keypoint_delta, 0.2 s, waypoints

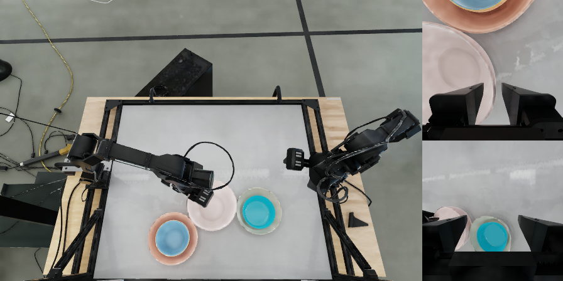R 268 763 271, -42 86 28, 90 43 1, 78. L -82 917 207, 12 99 -7, -85 14 50, 26. Camera 1008, -1 91 42, 100 1 0

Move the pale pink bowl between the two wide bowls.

R500500500496498500504502501 L480456479470506525543495495
